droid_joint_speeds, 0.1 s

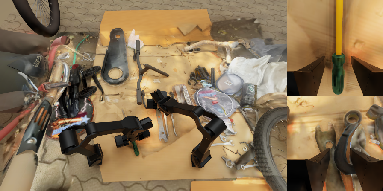R joints 38 101 55 -14 20 34, 348 -86 21, 57 1 -82, -2 -100 -2, 35. L joints -63 84 47 -53 0 -85, 99 83 24, -1 2 -100, 36 -93 -2, 45. Camera -140 36 896, 53 -1 -85, 1 -100 2

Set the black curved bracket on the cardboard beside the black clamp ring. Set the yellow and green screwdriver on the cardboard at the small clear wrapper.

[0.00, 0.03, -0.05, 0.07, 0.02, 0.02, 0.93, 0.00, 0.05, -0.04, 0.09, 0.00, 0.00, 0.47]
